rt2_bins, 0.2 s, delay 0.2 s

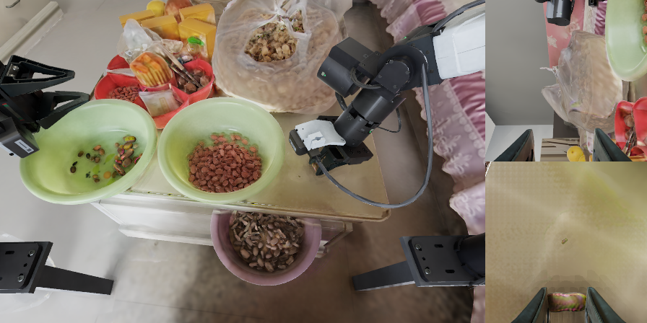R 180 -183 22, -15 32 -94, 95 32 -4, 26. L 228 236 183, 23 -97 0, -1 0 -100, 41. Camera -68 -20 437, 53 -2 -85, -2 -100 1

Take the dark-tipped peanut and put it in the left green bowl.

0 128 128 133 128 128 128 194 128 128 128 128 128 128 148
